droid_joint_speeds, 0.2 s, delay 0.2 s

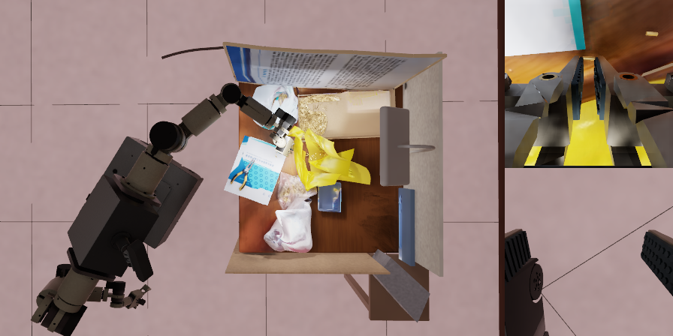R joints 117 -89 68 84 -11 -60 -153, 364 -437 -262, 23 -3 -97, -2 -100 3, 76. L joints -44 20 18 -73 87 -61 -9, 618 652 28, 28 3 -96, -10 100 0, 8. Base. Head 47 62. Camera 562 514 1989, -3 -1 -100, 85 53 -3

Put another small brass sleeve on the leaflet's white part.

[0.00, 0.00, 0.00, 0.00, 0.00, 0.00, 0.00, 0.00, -0.01, -0.08, -0.04, -0.22, 0.11, -0.03, -0.16, 0.91, 0.000, 0.000, 0.00, 0.00, 0.00]
